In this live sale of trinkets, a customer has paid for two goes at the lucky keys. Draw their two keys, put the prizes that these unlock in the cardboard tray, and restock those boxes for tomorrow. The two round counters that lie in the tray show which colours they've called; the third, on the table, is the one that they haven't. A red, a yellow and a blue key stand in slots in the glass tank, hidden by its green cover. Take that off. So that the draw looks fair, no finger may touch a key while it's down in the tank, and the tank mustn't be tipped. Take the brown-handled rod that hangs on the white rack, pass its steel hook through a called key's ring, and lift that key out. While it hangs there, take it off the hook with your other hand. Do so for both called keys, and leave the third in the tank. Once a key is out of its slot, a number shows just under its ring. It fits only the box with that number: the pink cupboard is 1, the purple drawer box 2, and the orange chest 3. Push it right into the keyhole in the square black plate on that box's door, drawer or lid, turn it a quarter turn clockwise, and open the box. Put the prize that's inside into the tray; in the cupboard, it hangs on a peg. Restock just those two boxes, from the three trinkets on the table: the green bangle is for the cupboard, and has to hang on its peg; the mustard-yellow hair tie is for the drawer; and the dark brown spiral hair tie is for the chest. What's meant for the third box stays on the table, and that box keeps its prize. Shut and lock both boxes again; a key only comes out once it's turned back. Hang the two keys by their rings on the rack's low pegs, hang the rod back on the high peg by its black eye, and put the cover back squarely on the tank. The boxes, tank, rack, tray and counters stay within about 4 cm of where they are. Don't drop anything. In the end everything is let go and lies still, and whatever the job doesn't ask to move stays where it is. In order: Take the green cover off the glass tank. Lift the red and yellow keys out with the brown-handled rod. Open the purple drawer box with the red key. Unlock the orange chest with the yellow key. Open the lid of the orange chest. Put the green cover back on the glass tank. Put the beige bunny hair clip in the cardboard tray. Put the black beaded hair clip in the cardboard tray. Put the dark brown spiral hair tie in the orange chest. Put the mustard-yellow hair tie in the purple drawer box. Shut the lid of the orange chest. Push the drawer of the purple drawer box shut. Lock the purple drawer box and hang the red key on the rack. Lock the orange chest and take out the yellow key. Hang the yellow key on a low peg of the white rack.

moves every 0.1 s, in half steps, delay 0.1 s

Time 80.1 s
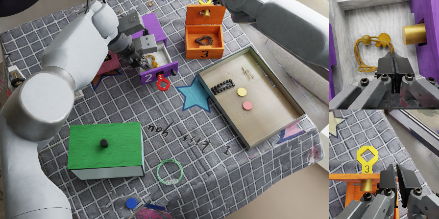C567 R547702431499575566600501499007e606630314 L490733387539591510524500403005e446627300

R492528437504496500500e541504481 L504504497500500500508
R495530441 L505504495
R495534443504498499500 L505504493
R498536447506498499500 L503504494
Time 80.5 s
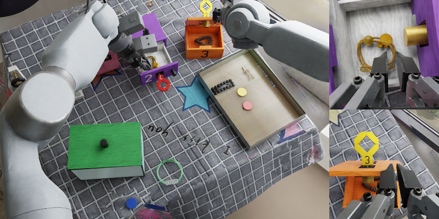C567 R546707420499572569600502500007e614632310 L490733388539591510524500403014e447627300

R498542449504498500500 L502504496
R498546453504498500500 L502504496
R499548458504498499500 L502504496
R501552460504498499500e512538481 L502504496
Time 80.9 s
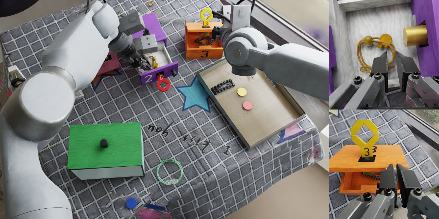C567 R546714412498569572600502501007e618636307 L491733388539591510524500403014e447627300

R500554468506500501500e508542481 L502504496
R501554472506500501500 L502504496
R500544480 L502504496
R500540484502500500500 L502504496e498512498
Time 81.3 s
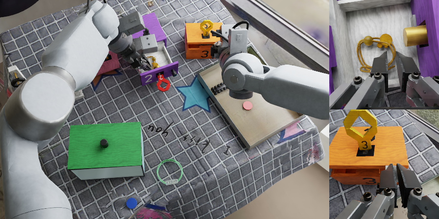C567 R546724406498565576600502501007e620643304 L491733388539591510524500403014e446627300

R499530492 L502504496e496512498
R501528492502498500500 L502504496
R500514496 L500504496
R502508496 L500504496
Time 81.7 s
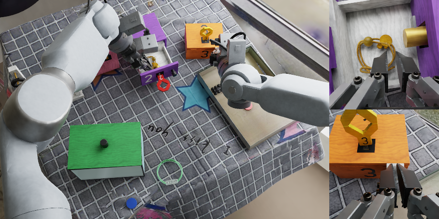C567 R546729405497564577600502501007e619646303 L491733388539591510524500403014e446628300

R503496490500500498540 L498504498
R502488484498500498540 L498504498
R501472474498500500538 L498504498
R500456470500500500519e526496483 L498504498
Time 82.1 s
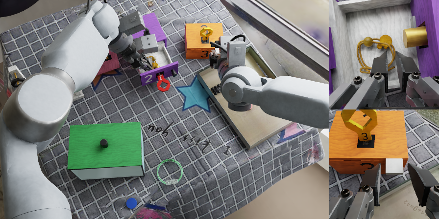C567 R546729402498564576600501501042e620645302 L491733387540591510524500403014e446628300

R497458473502500500508e524500483 L498504498
R495470479 L498504498
R497484490 L498504498
R500492498 L498504498
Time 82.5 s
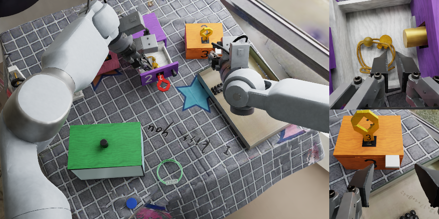C567 R546722397499564577600501501055e624645300 L491733387540591510524500403014e446628300

R502494500 L498504498
R502494502 L498504498
R502494502 L498504498
R502494502 L498504498
R500496502 L498504498
L498504498
L498504498
L498504498
L498504498
L498504498
L496486498
L494468497
